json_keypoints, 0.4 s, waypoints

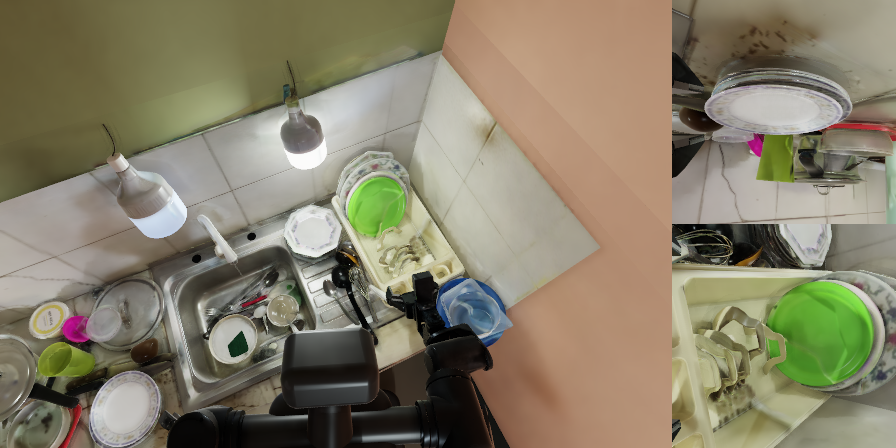R 357 -229 159, 80 12 -58, 16 -99 1, 107. L 37 441 88, 49 81 -32, 12 30 95, 32. Camera 15 -22 1194, 47 -1 -88, -5 -100 -2
{"right": {"points": [260.6, -243.1, 229.2, 347.1, -166.5, 158.1, 366.7, -291.6, 160.0]}, "left": {"points": [-21.2, 343.6, 126.0, 40.3, 449.0, 112.4, 34.0, 433.3, 62.8]}}

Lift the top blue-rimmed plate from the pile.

{"left": {"points": [-26.4, 342.4, 118.3, 18.3, 455.8, 101.8, 15.4, 436.9, 51.6]}}
